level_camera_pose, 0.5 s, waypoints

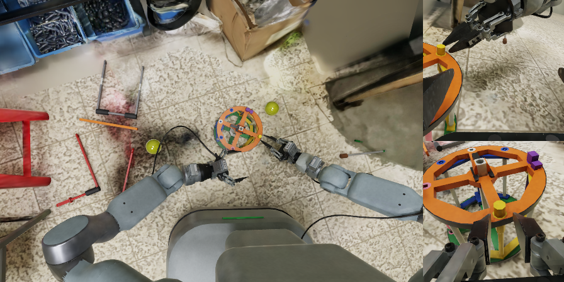R 303 952 54, -70 50 52, 60 0 80, 24. L 211 905 -48, 97 20 16, 21 -25 -94, 100. Camera 1105, 9 100 5, 100 -9 0
R576738263430550552560500580024 L553726238597520516521475406100

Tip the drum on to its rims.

R581734259430549551559501581025
